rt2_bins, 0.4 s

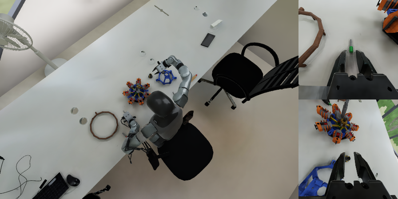R 323 -221 152, 30 71 -64, 92 -5 38, 21. L 246 166 12, 81 -6 -58, -8 -100 0, 23. Camera -76 196 1235, 23 -20 -95, -68 -74 -1

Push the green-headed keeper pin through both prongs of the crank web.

0 128 128 128 128 128 128 190 129 128 123 128 128 128 183
